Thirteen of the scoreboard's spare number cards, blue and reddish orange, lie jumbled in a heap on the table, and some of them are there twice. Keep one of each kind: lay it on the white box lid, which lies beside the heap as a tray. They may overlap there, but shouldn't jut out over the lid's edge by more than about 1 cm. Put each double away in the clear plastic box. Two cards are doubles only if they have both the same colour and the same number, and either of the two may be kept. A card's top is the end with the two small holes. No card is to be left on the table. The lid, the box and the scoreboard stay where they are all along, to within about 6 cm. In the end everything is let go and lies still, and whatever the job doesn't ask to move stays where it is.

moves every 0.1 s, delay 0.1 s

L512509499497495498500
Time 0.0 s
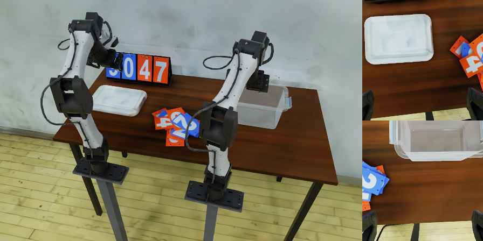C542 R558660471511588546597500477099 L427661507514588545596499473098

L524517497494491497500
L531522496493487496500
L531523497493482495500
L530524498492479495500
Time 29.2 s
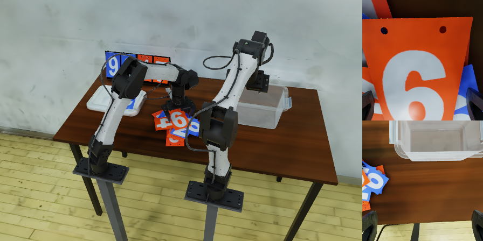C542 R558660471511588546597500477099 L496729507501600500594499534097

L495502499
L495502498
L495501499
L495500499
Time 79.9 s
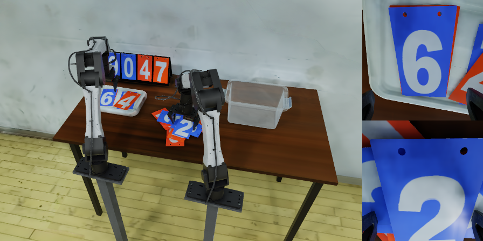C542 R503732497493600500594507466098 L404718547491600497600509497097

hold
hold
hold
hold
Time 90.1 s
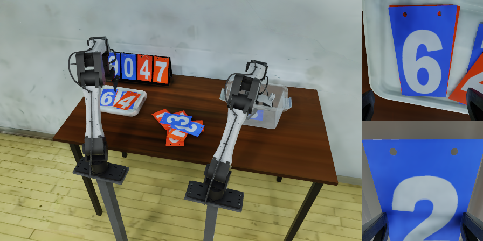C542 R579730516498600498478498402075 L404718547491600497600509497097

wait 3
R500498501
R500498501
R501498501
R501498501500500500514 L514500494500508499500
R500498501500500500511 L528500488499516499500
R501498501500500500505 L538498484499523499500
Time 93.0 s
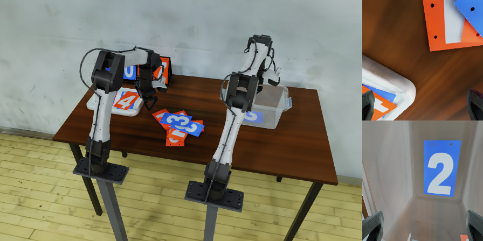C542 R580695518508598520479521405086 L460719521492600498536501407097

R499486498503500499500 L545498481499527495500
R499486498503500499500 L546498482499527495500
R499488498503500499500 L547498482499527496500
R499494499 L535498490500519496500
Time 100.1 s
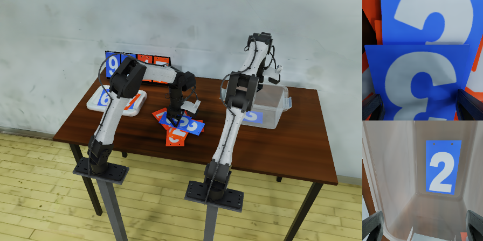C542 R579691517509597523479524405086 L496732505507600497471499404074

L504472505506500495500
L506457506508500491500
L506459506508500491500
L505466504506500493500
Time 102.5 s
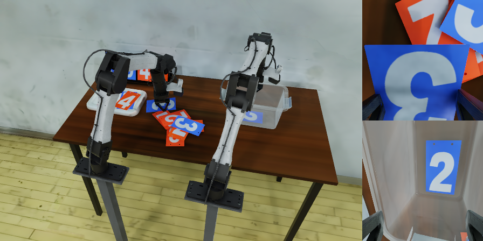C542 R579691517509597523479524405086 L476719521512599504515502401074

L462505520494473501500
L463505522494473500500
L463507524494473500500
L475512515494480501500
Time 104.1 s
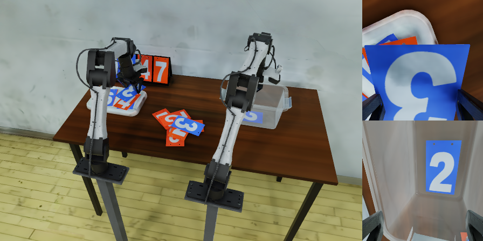C542 R579691517509597523479524405086 L438716545509600503584494446074

L485526505494490502500
L490529502495493502500
L492531500494494502500
L492533500494495502500
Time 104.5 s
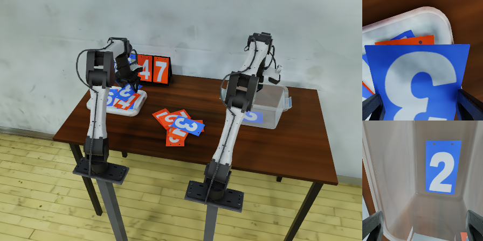C542 R579691517509597523479524405086 L435717547509600503587493451074

L491535498493495503500
L491535497493495503500
L491535496493495503500
L490535495493496503500
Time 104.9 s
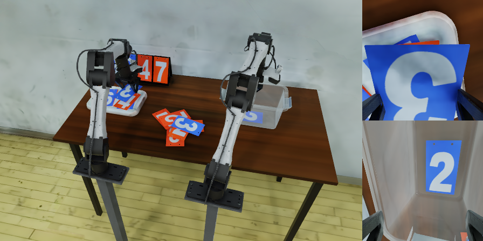C542 R579691517509597523479524405086 L435719548509600503588493453074

L491533493493496503500
L491531493493497503500
L492529493493497502500
L492527493493497502500
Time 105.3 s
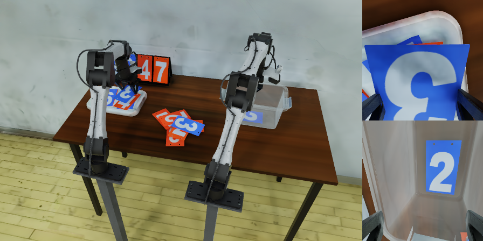C542 R579691517509597523479524405086 L434721548509600503589493454074

L492527493493497502500
L493527493493498502500
L495523494494498502500
L497514496496499502500
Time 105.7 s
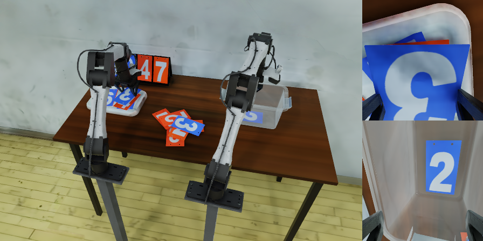C542 R579691517509597523479524405086 L433726547509600498589491456074

L498505499
hold
hold
hold
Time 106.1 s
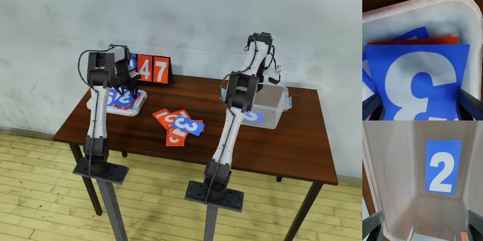C542 R579691517509597523479524405086 L432728546507600497590492457074

hold
R492500498498492498511 L500500500500500500523
R483500496497484497511 L500500501500500500523
R477499495496478496506 L500500501500500500512
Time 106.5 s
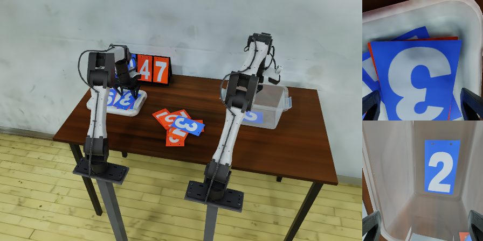C542 R579692516508597521482522404096 L432728546507600497590492457096

R472497496496474495500
R470497497496472495500
R471498496496471495500
R473499496496471494500 L500488501
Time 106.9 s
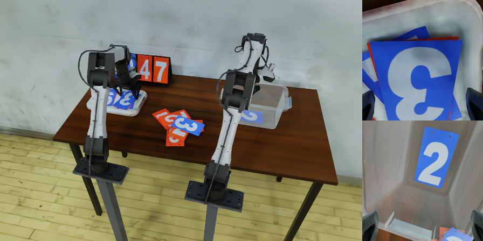C542 R570691514506598519508519402097 L432728546507600497590492457096

R473499496496471494500 L500477501
R473499496496471495500 L501468503
R473500495496471495500 L501465505
R473500494496471495500 L501475504
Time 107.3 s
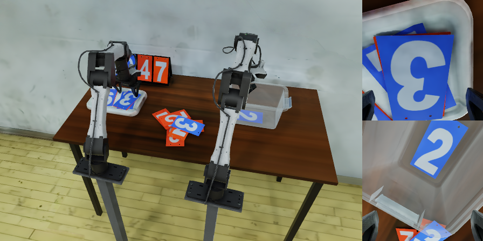C542 R562691512504598517535515407097 L432720546507600496590492457096

R473500494496471495500 L501486504
R473500495497471495500 L501493501
R473500494497471495500 L500494501
R473500494497471495500 L500495501
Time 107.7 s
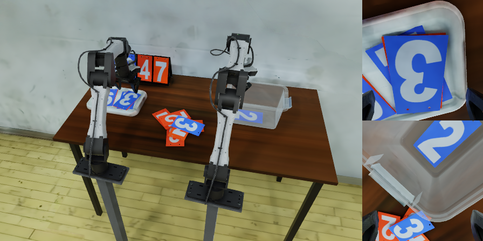C542 R553691510502599515559511420097 L432718547507600497590492457096

R473500495497471496500 L501495501
R474501495497471496500 L500495501
R474502494496471496500 L500496500
R474503494496471496500 L500497500
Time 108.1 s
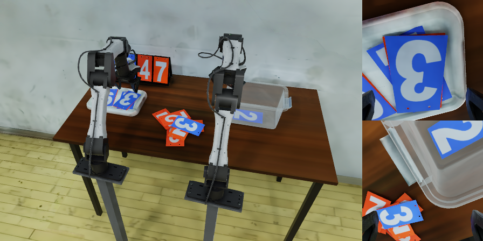C542 R545691509501599514579508439097 L432718547507600497590492457096

R473503493496471496500 L500498500
R474505491496471496500 L500498500
R475506491496471497500
R477507492496471497500 L500498500
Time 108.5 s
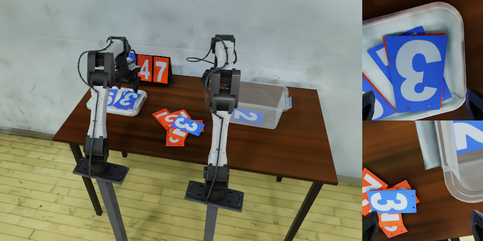C542 R537692507500599511593504463097 L432718547507600497590492457096

R477508494497471497500
R477510494497471497500
R476511495498471497500
R477512495498471497500
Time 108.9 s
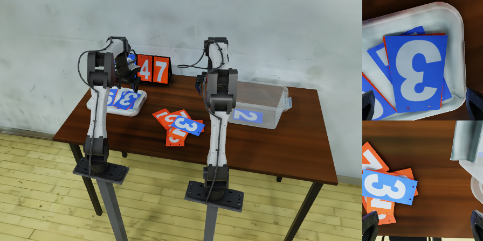C542 R531695505499600508599501490097 L432718547507600497590492457096

R478513495498471497500
R480514495498471497500
R481515495498470498500
R481517495497470498500
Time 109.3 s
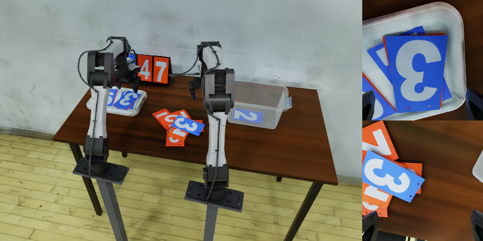C542 R525699503499600506599500517097 L432718547507600497590492457096

R481518495497470498500
R480519496497470498500
R480521495497470498500
R481523495497470498500
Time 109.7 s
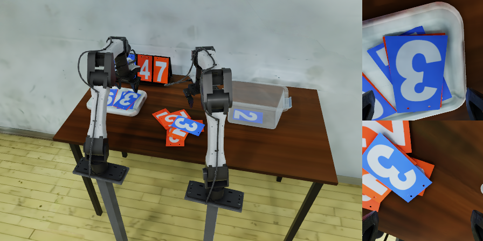C542 R519705502499600504590499544097 L432718547507600497590492457096

R482524494497471498500
R482524494496471498500
R482524494496470498500
R483524495496472498500
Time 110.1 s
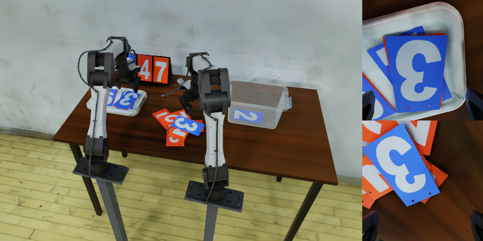C542 R514710501499600503575498567097 L432718547507600497590492457096

R485525495495475498500
R487524495495478498500
R490521496495484499500
R492522495495487499500
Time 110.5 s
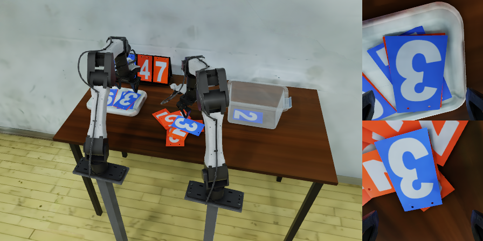C542 R511713500499600503559498581097 L432718547507600497590492457096

R492522496495488499500
R491523495494488498500
R490522495494488498500
R490523495494488498500
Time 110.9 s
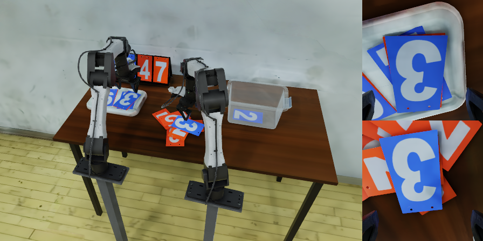C542 R509715500499600503551498586097 L432718547507600497590492457096

R492522495495489498500
R493520496495492499500
R495518496495494499500
R496516497495496499500
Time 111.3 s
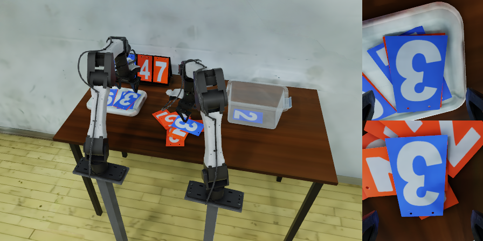C542 R508717500500600503545498589097 L432718547507600497590492457096

R496516496495497499500
R496516496495497499500
R496516496495498499500
R496513497496498499500
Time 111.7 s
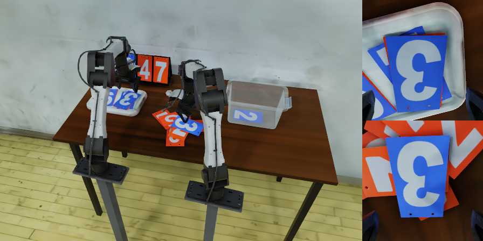C542 R508719499500600500544500590097 L432717547507600498590492457096

R497507498
R498502499
hold
hold
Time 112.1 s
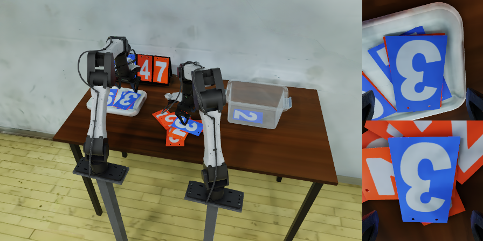C542 R507721499501600498543501590097 L432717547507600498590492457096

hold
R507509497502500501500
R512516494504499501500
R516516490504499501500
R516505494506500502500
R513494499507501502500
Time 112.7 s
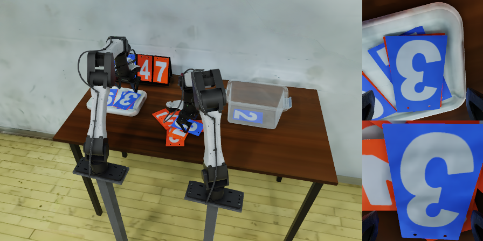C542 R510731495500600500541500591097 L432717547507600498590492457096

R509493501506501502500
R506495502505500502500
R505497503504501502500
R505497503503501502500
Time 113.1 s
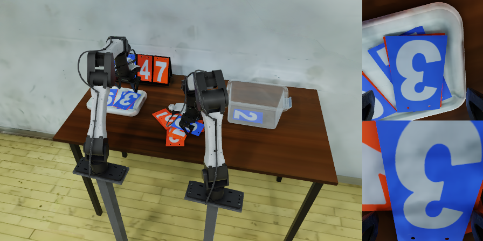C542 R511733495500600502540498592097 L432717547507600498590492457096

R504497504503501502500
R504499503503501502500
R504499502503501501500
R504497501
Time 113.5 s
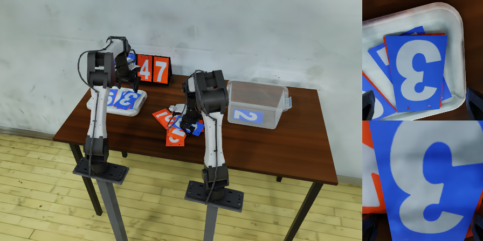C542 R511735495499600504540497592097 L432717547507600498590492457096

R504495501
R504495501
R504495501
R504495501
R504495502
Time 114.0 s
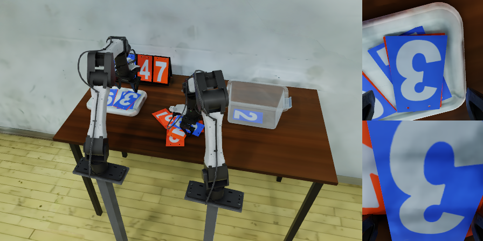C542 R511735495499600504540496592097 L432717547507600498590492457096

R503495502
R502495501
R501495501
R500495502
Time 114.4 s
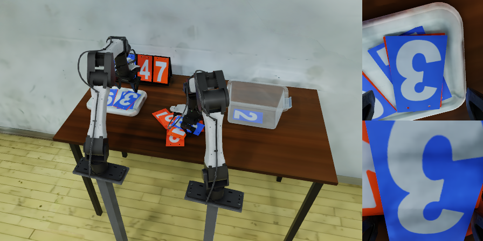C542 R512734495499600505541496591097 L432717547507600498590492457096

R500496502
R500498502
R500498502
hold
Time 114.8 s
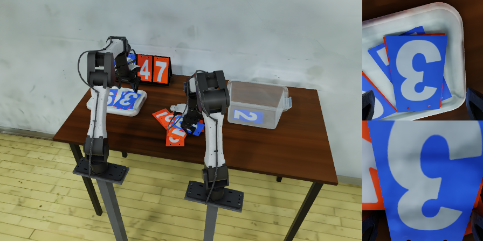C542 R512734495499600505541496591097 L432717547507600498590492457096

R499499502
R499499501
R499499501
R499499502
R499499501
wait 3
R500499501500500501495
R500499501500500501495
R500499501500500500494
R500499501500500501494
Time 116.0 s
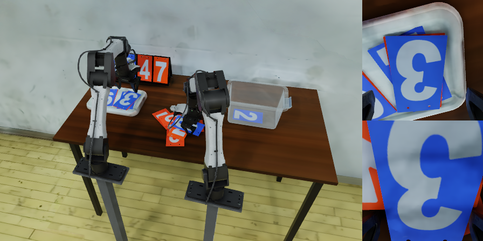C542 R512734495499600505541496591091 L432717547507600498590492457096

R500499501500500501494
R500499501500500501494
R499499501500500500494
R499499501500500500494
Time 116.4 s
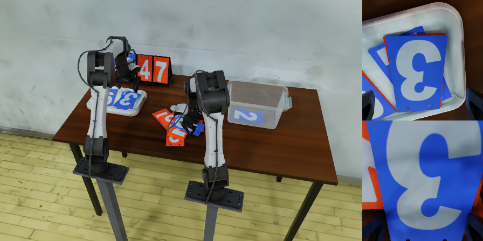C542 R513734496499600505541496591082 L432717547507600498590492457096

R499499501500500500494
R499500500500500500494
R499501500500500500494
R499501499500500500494
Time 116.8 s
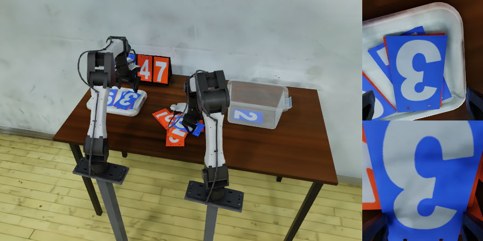C542 R513733496498600506541495591075 L432717547507600498590492457096

R499501499499500500494
R500501499499500500495
R500501500500500500507
R499495501502500501500
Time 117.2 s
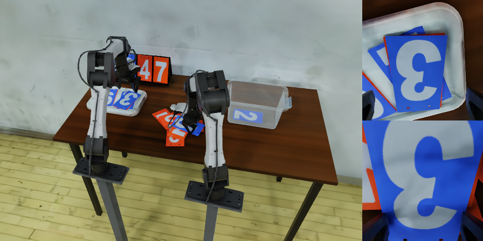C542 R512733496498600506541495591074 L432717547507600498590492457096

R499489503504500501500
R499474505508500502500
R498462507512500502500
R499471505509500502500
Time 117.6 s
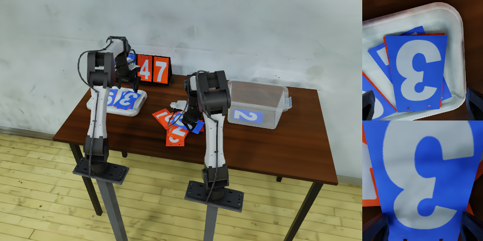C542 R512726498497599514541489591074 L432717547507600498590492457096

R500486501504500501500
hold
R500504498
R500504498
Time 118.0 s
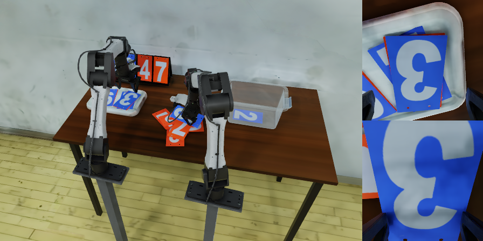C542 R512722499496598518541485590074 L432717547507600498590492457096

R501504498
R501504498
R500504498
R500503498
R501503498
R501503499
R500503499
R500503499
R510483501497499499500
R521462503496498498500
R528443513499497498500
R529436520501495498500
R534443518501494497500
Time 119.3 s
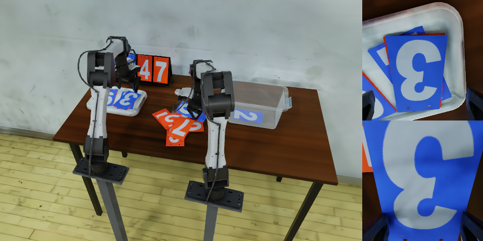C542 R520707498498600509540492591074 L432717547507600498590492457096

R539451518501493496500
R542466516502493496500
R543476516504493495500
R543483513503493494500
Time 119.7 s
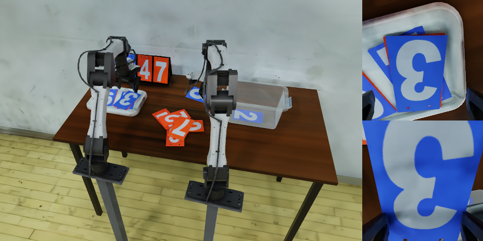C542 R533693503499600510537491592074 L432717547507600498590492457096

R529490508502494495500
R531494509502495495500
R536496509503495495500
R544497511503496494500
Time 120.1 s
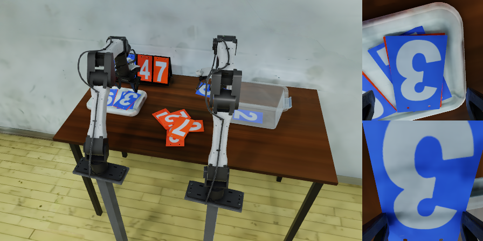C542 R543691506501599511533489594074 L432717547507600498590492457096

R534498507502496495500
R533498509503496494500
R536497510504495494500
R543497513505495494500
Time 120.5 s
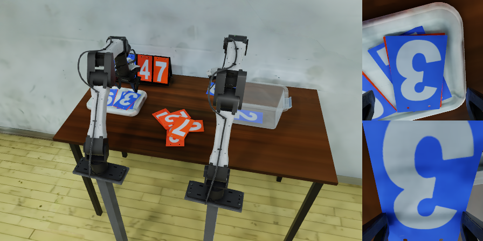C542 R553691507504599513531486594074 L432717547507600498590492457096

R535497509504497495500
R534498510503496495500
R537497511504496494500
R543498513504495494500
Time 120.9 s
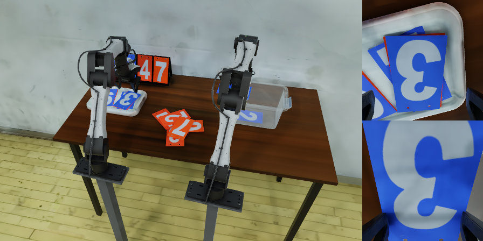C542 R565691510506598517528482594074 L432717547507600498590492457096

R534498508503497495500
R534499509503496495500
R536498511504496494500
R542498513504496494500
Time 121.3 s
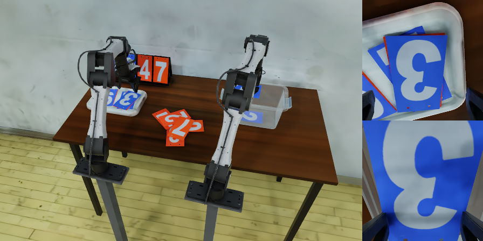C542 R576691513509598520525478594074 L432717547507600498590492457096

R533499508503497495500
R529510506499497498500
R527519506497497499500
R525523508497497500500
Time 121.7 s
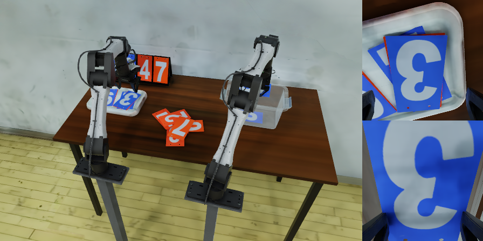C542 R587693516512597521523476594074 L432717547507600498590492457096

R517533503493498502500
R509536501492498504500
R504531502493498504500
R502534501493499504500
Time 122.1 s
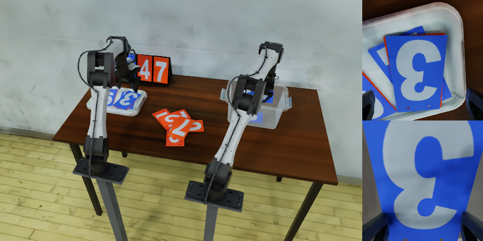C542 R591705516507599512522487597074 L432717547507600498590492457096

R502536501493499504500
R502530501494500503500
R502530501495500503500
R502527501497500502500
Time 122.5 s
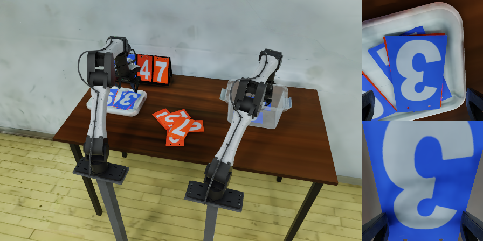C542 R591717516502600504522496597074 L432717547507600498590492457096

R502523500498500501500
R501519498497500501500
R500516497497500501500
R501516499
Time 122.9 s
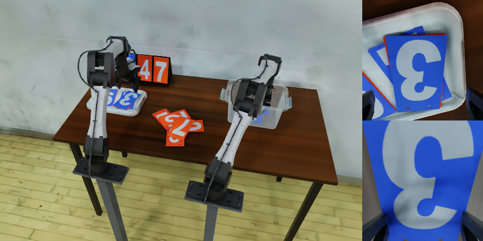C542 R591721516501600503522497597074 L432717547507600498590492457096

R501519498497500501500
R500518497496500502500
R501517498497500501500
R502516500
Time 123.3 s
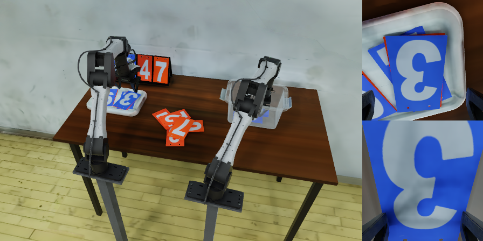C542 R591726516500600500522500597074 L432717547507600498590492457096

R501513499498500501500
R501513498
R501512498
R502508499
